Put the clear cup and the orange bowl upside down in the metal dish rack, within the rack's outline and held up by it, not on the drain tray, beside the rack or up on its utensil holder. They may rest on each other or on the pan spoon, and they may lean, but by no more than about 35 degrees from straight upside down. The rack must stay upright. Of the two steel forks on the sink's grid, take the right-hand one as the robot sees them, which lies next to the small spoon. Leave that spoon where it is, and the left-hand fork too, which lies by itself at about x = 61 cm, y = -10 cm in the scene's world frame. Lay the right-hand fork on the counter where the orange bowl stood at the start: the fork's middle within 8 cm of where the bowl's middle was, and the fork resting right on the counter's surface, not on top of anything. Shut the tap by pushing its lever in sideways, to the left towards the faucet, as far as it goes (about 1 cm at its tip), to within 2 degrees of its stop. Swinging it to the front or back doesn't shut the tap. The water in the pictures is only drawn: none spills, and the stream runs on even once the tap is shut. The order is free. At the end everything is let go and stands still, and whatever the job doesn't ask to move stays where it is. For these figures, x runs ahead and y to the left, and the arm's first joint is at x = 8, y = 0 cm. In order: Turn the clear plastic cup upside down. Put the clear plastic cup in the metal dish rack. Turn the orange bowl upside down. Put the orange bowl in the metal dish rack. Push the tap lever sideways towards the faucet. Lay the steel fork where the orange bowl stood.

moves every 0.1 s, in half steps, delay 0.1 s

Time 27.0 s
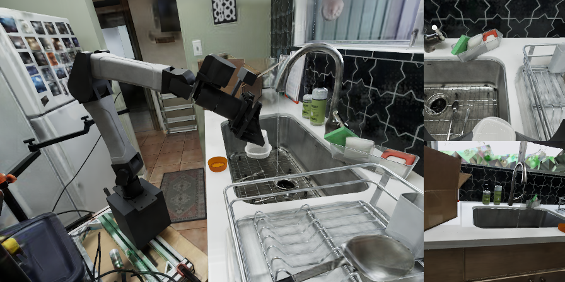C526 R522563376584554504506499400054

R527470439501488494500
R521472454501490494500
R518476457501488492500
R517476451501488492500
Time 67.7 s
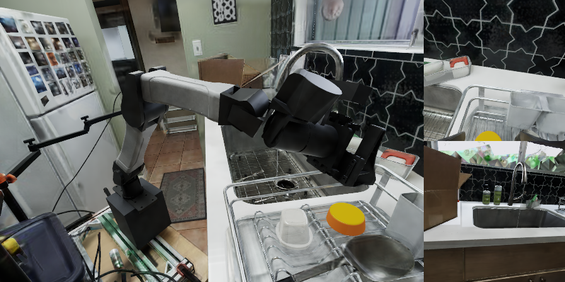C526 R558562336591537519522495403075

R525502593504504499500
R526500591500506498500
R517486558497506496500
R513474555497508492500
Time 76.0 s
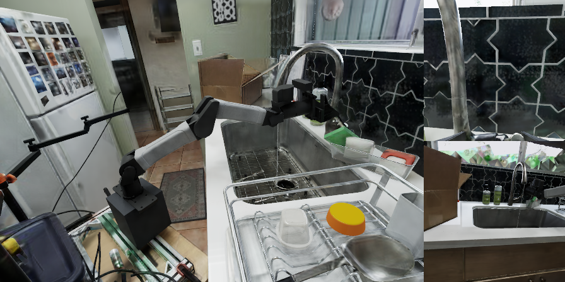C526 R601574441599492515515499401075

R496508513
R496508513
R496508513
R498508512
R498508510
R498506510
R498506510
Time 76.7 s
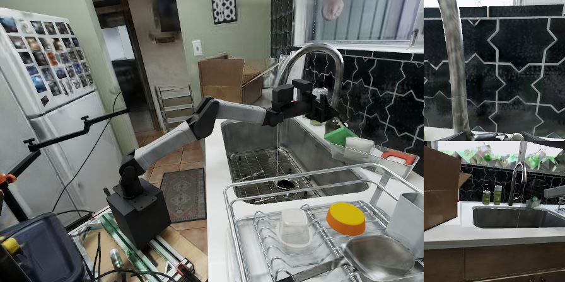C526 R601574441599492515515499401075

R498506510
R498506510
R498506510
R497506509
R497506509
R497506509
R497506509
R497506509
R497506509
R497506509
R497506509
R497506509
R497506509
R502506488
R507506467
R512506448
R517500428
R517490430
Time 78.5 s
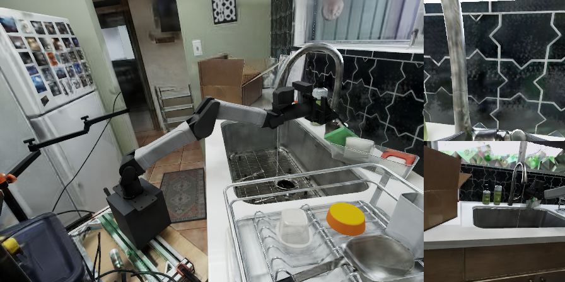C526 R601577441598494521521499402075

R516482431502508498500
R516480431502514498500
R516480431501516496500
R517474430501516496500
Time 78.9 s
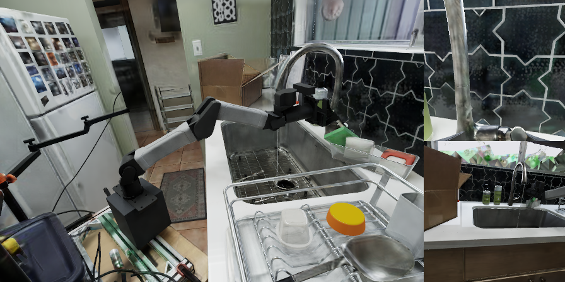C526 R600578441597495524524499403075

R517474430501516496500
R510450434501516494500
R502428445502516490500
R490404449502516488500
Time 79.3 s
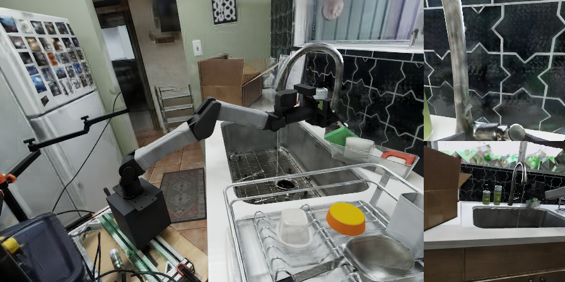C526 R600582440597499524524500403075

R483358456503514479500
R490334459504514473500
R499334458506514471500
R503364457505516477500
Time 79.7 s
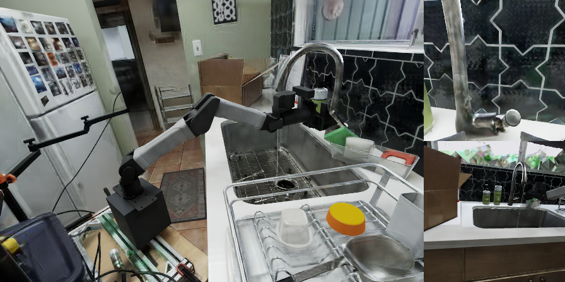C526 R598576439597496524524500403075

R487394455502516486500
R471408454500516490500
R456400452500514490500
R448384453502514488500
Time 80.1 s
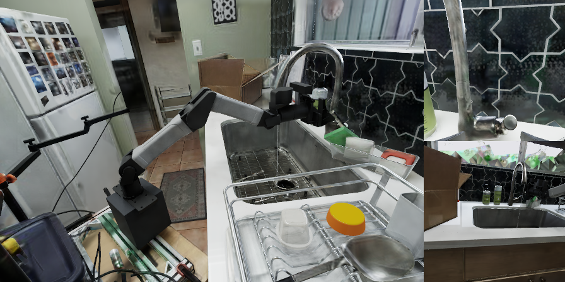C526 R593578438597501524524500403075

R440376453502514490500
R434378454501514492500
R428394451500516498500
R425414447497516505500
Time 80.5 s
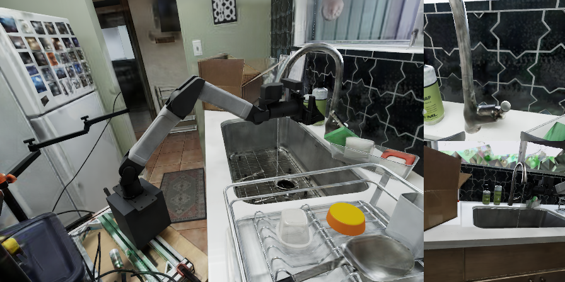C526 R579573434597509524524500403075

R429430446497516509500
R435448447498518510500
R439462447496518513500
R445466448496518513500
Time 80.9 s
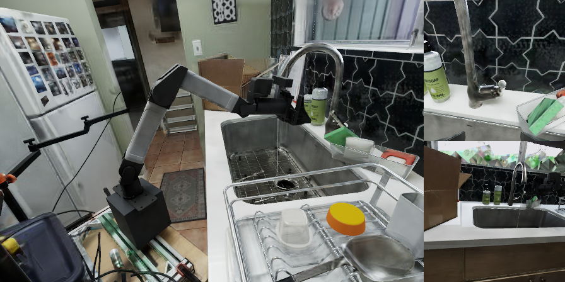C526 R568576431595523522523501403075

R456478450496518511500
R462484451498518510500
R466492451496520511500
R468500450496520513500
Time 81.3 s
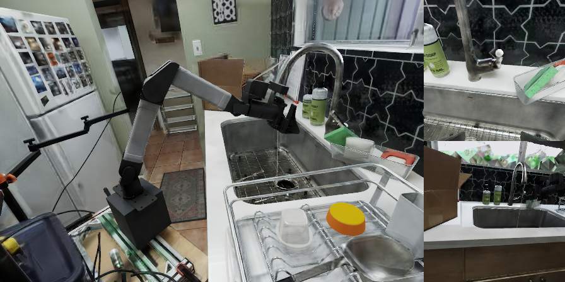C526 R558585428590540520521503402075

R470502450496520513500
R472500452496520511500
R472498450494520511500
R472496448494522511500
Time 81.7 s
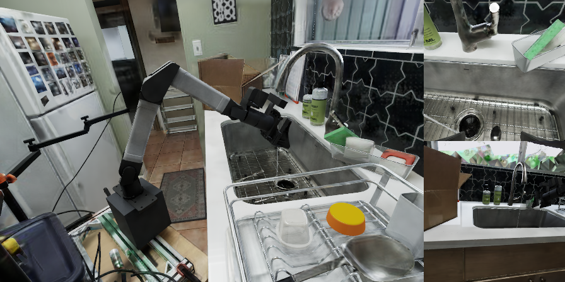C526 R550597425581556517517504402075

R471496446494522511500
R471496446491522509500
R472498448492520511500
R476496449491520509500
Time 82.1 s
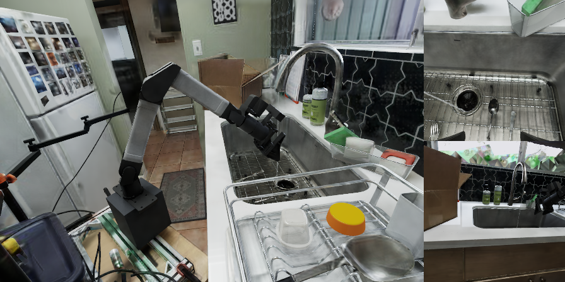C526 R539609422569571512512505401075

R482502450492520511500
R486516450490520514500
R494518450490520512500
R507538452488520514500
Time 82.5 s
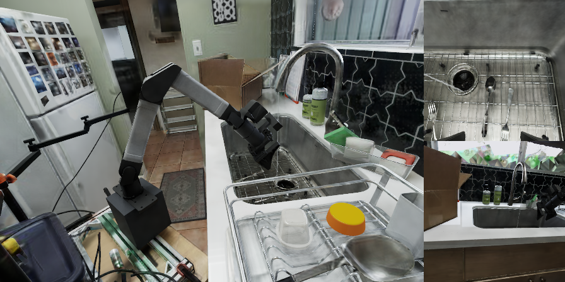C526 R532614420560579509508505400075

R513556453489520518500
R523556456489520518500
R536550460490518514500
R549540466493516505500
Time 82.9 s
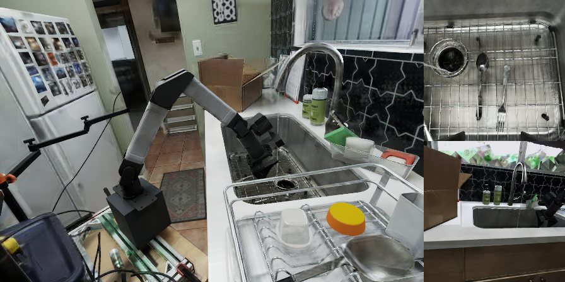C526 R527629418544590504502503400075

R554534469492514501500
R548528468492514503500
R544510471493512497500
R544502471495510493500
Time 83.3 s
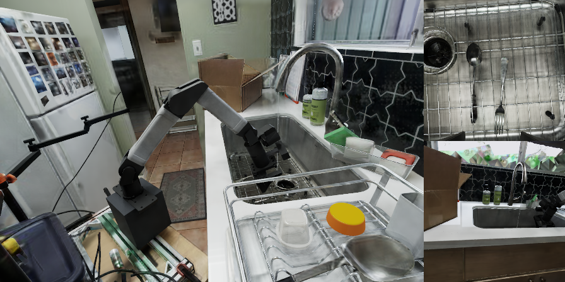C526 R528638417536593501498502400075

R544498471495510493500
R544502471493508493500
R540504471493508495500
R538502472493508495500
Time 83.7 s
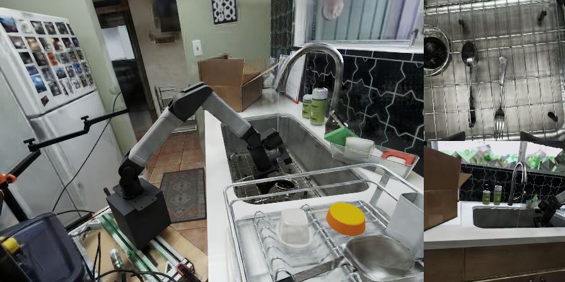C526 R529641417534594500496502400075

R540498471493508495500
R540496471495506493500
R542496471495506493500
R540494471495506491500
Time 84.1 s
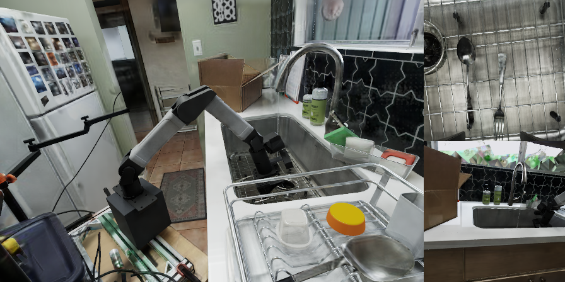C526 R529644416531595500495502400075

R540488473495506491500
R538484474492506489500
R541480475494506489500
R540482473492504489500
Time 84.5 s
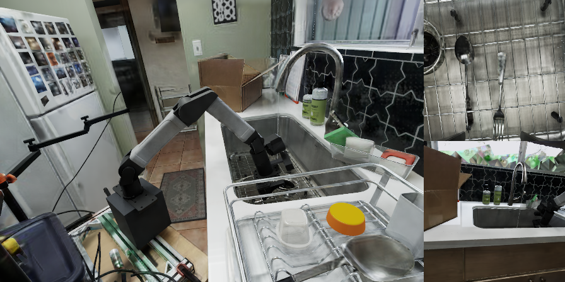C526 R529645416530595500495502400075

R540482473492504489500
R532484475493504491500
R519492479493502493500
R508498487493500497500
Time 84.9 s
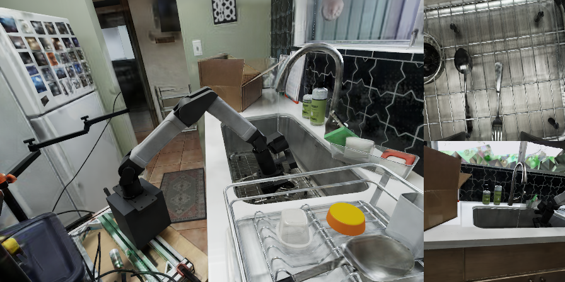C526 R533643414534594498492501400075

R503498493
hold
hold
hold
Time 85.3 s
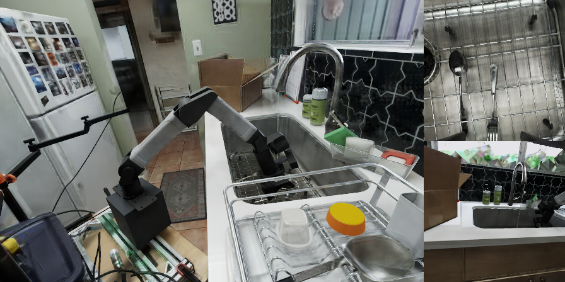C526 R534643413534594497492499400075

R501498504
R501498504
hold
R510514500502502500495
R520530497502502500495
R528546496502504500490
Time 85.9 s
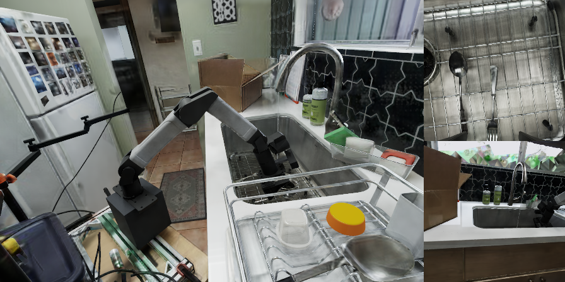C526 R536644413535594497493499400068

R523556492500504502490
R521556491500504502490
R521554491500504502490
R519548493502504500495
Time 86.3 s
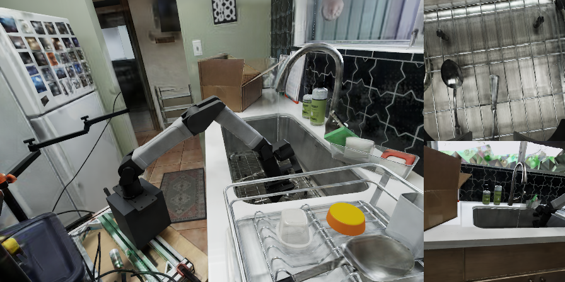C526 R540654413535594496491499400045

R515542494502504500490
R507534495500502502490
R505530495500502502490
R504526497502502502490
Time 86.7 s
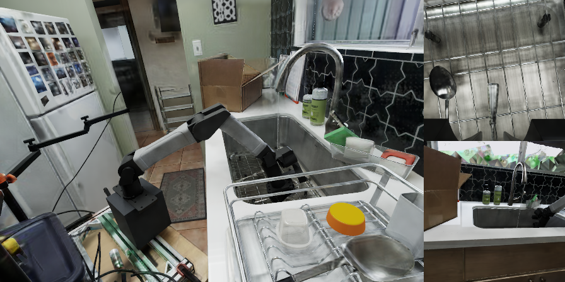C526 R542659412535594496491499400036

R501524496502502502490
R499520496
R499522496502502500496
R500522498502502500493
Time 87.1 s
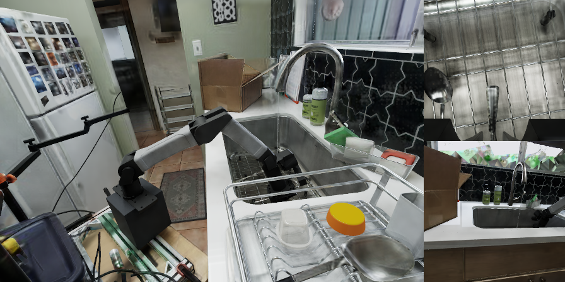C526 R542662412535594496491499400019

R496522499
R493520497
R495514497
R498508498
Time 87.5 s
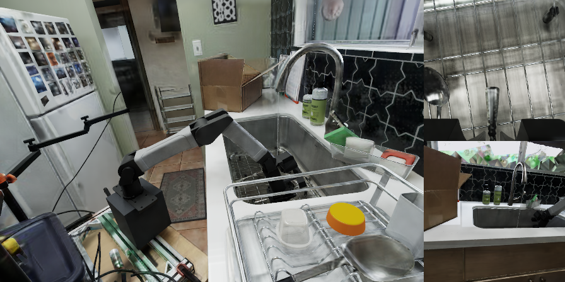C526 R542664412535594496491499400020

R500506498
R500504498
R500504498
R498504498
hold
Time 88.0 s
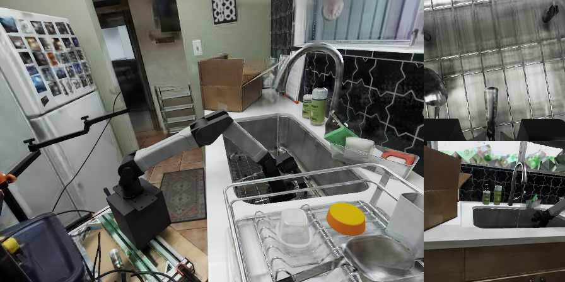C526 R542665411535594496490499400020

hold
hold
hold
R500500502500500502492
R500500502500500502492
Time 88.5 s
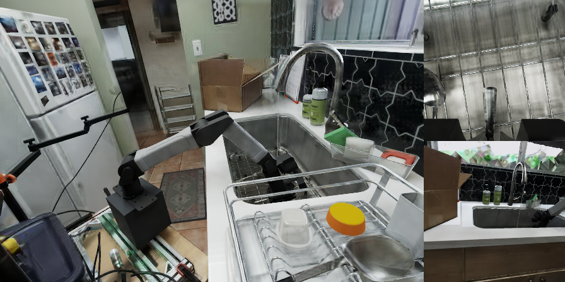C526 R542665411535594496490499401012

R498500502500500502491
R496500501500500502492
R496500501500500502494
R496500501500500500495
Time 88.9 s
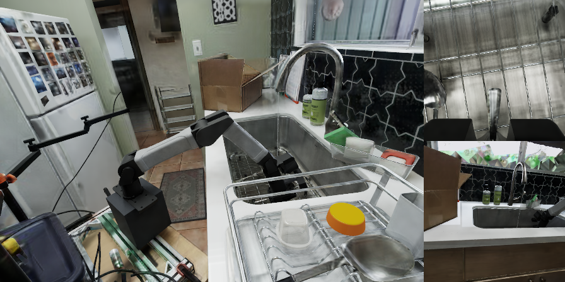C526 R542665411535594496490499401008

R496500501500500500495
hold
hold
hold
hold
hold
R496500501
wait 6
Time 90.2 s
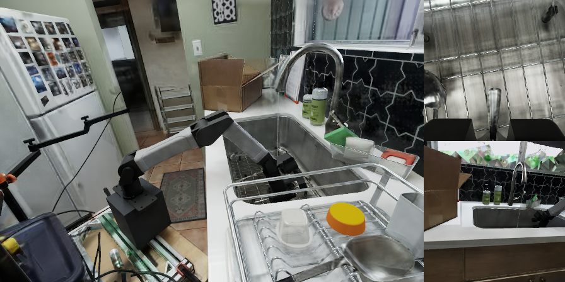C526 R542665411535594496490500401008

hold
R498482500
R498462498
R500426500500496502494
R511390504500492498494
R528360510502476490494
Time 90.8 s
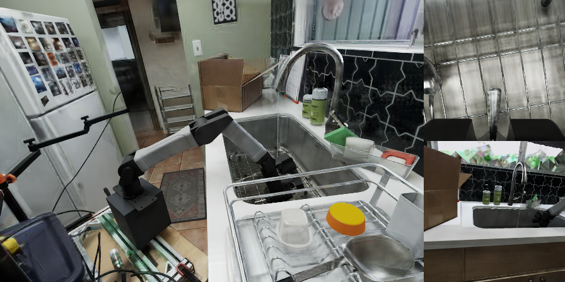C526 R535663410526597495490498401008

R542338512505460481494
R540336512505448481494
R526348512505444483494
R514364510504442485494
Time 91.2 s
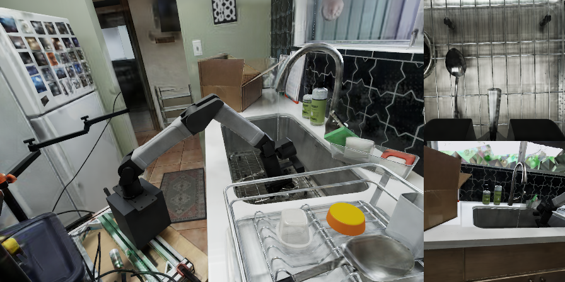C526 R537643412529596503509500400008

R503374508504440487494
R499376508504440487494
R500374510503438483494
R494374513503438481494
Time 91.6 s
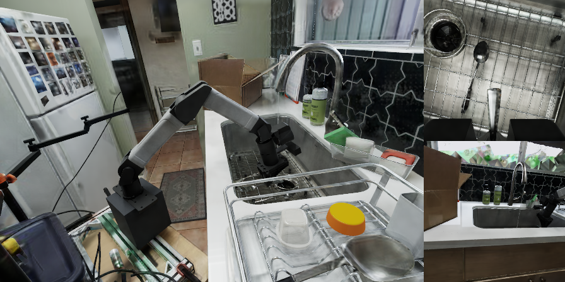C526 R531627413526596513538503408008

R488378516503438481494
R479386520501440484494
R475392522501440484494
R466400528500438486494
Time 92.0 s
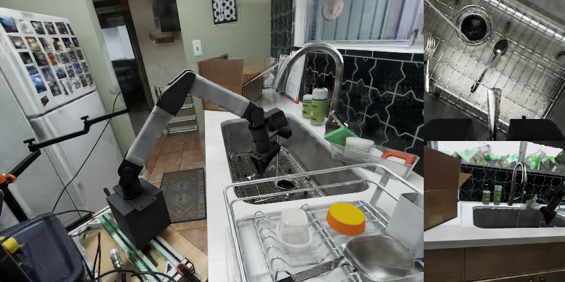C526 R525615413523595520558503419008

R459404535500436486494
R453410536500436486494
R451416534500438486494
R474434526502454486494
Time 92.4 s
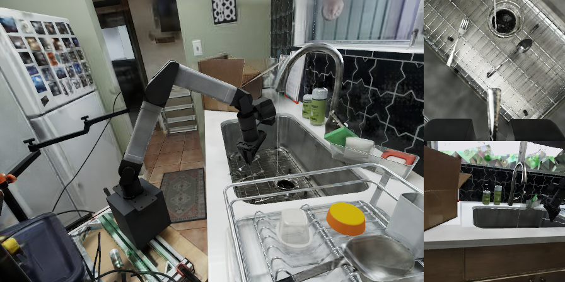C526 R513605417514596525580504441008

R471438525500454486494
R457442525500452488494
R465448522500460490494
R466442526502456488494
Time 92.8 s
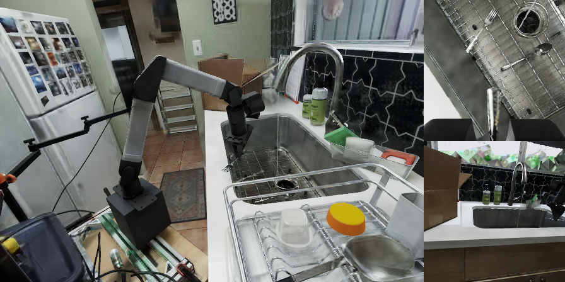C526 R505601418509596526589504455008

R457442521502452488494
R464448518500460490494
R463452520502456488494
R456456519502454488494
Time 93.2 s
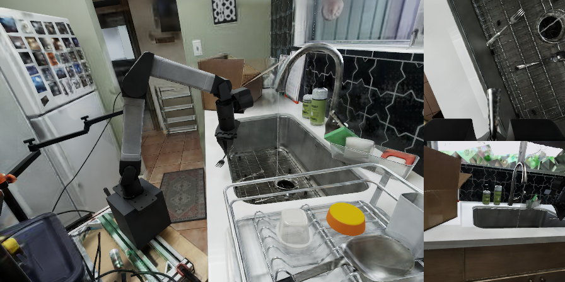C526 R497596420504596527596504472008

R450482516502456490494
R464502518504462489494
R486524514504474489494
R500528512504482489494
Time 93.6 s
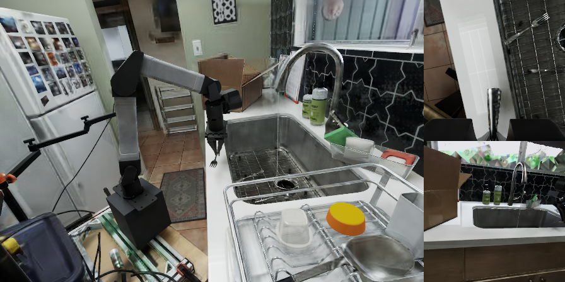C526 R487600420498596527599506488008

R508520511504488489494
R510506513504490489494
R512502514504492489494
R512502514504492489494
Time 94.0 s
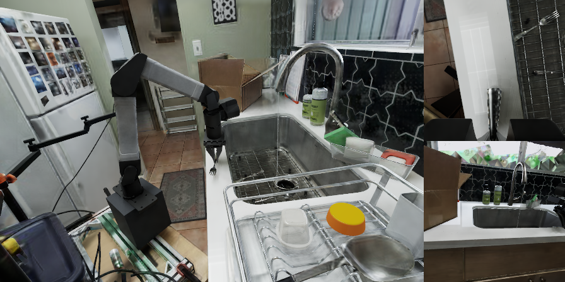C526 R486605420498596527599504490008

R512502514503492491494
R512502514503492491494
R515502516503492491494
R514506514503492493494
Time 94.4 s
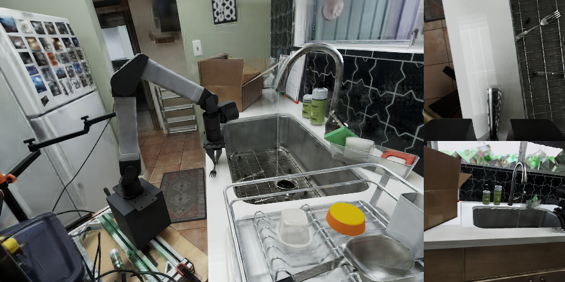C526 R485607420499596528599504491008

R512508512503494493494
R512504512503494493494
R510502511501494496494
R510500511501494496494
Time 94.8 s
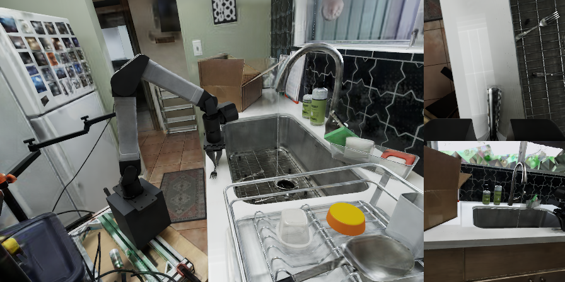C526 R486608420500596528600502491008

R510500511501494496494
R510500511501494496494
R510500511501494496494
R510500511501494496494
R510500511501494496494
R510500511501494496494
R510500511501494496494
R510500511501494496494
R510500511501494496494
R510500511501494496494
R510500511501494496494
R510500511502494498494
R509500509504496497494
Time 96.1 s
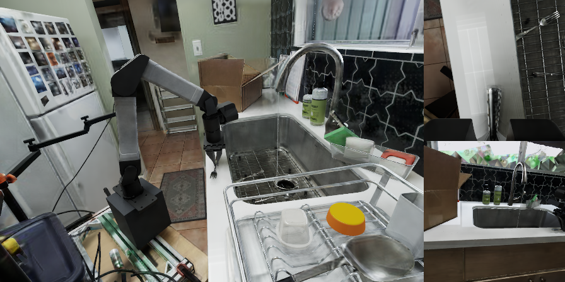C526 R486608420500596527600502491008

R509500509504496497524
R510500511504496497524
R510500511504496497520
R524502508503496491500
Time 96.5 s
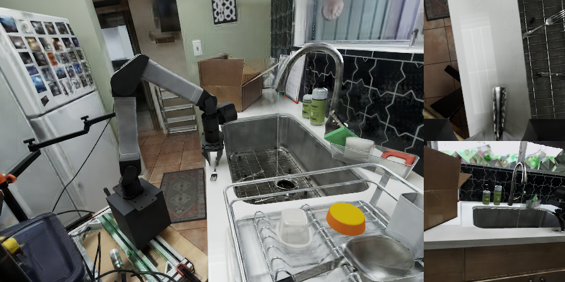C526 R484608421497596527600505492029

R526502508503496491500
R526502508503496491500
R526478508503496491500
R526454508503496491500
R524426500504496489500
R519402493505498491500
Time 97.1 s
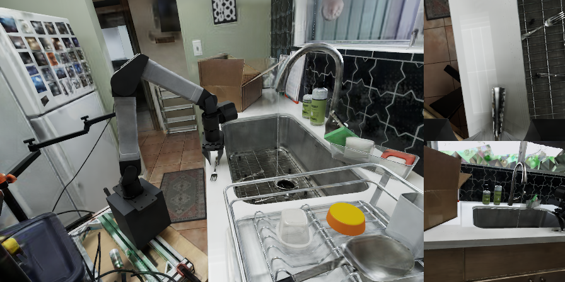C526 R484605421497596527600505494029

R508386470504500489500
R507372452506502485500
R509380444505504483500
R508394446506502485500
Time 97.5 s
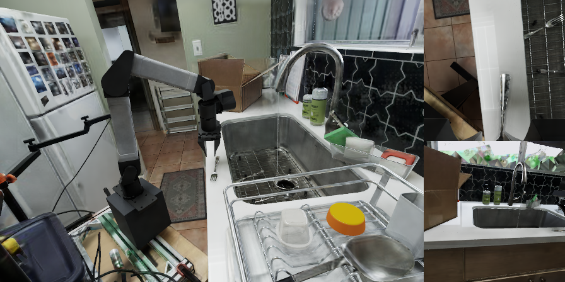C526 R481590414496596527600506495029

R511428466504502487500
R513450482504500487500
R511464492502502490500
R509466493503504491500
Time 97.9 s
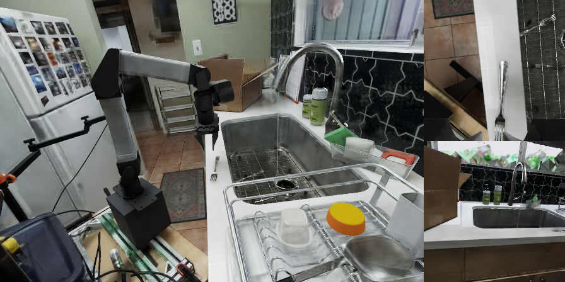C526 R481586412497596528600505496029

R509466493503504491500
R509466493503504491500
R509472495503504491500
R505482495501502494500
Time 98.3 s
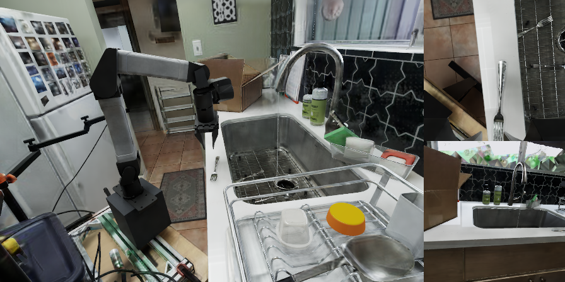C526 R482583411500596529600502495029

R502494498
hold
hold
hold
